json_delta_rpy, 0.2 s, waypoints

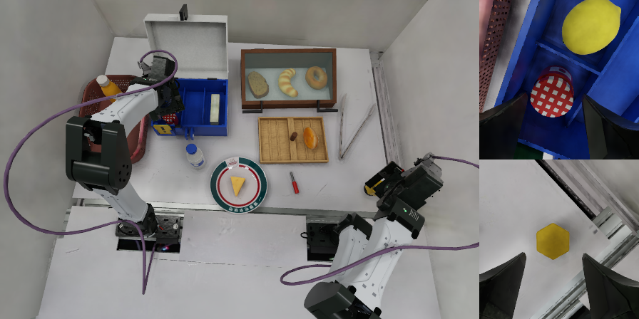R 149 -435 107, 51 -50 -70, -70 -72 0, 66. L 394 290 74, 41 26 -87, 46 -89 -5, 60. Camera -26 25 839, 31 0 -95, 5 -100 2

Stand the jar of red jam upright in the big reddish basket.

{"right": {"position": {"x": -0.3, "y": -0.1, "z": -0.6}, "rotation": {"roll": 0.0, "pitch": 0.2, "yaw": 0.6}}, "left": {"position": {"x": 0.8, "y": 3.2, "z": -12.9}, "rotation": {"roll": 0.3, "pitch": 1.0, "yaw": -0.3}}}
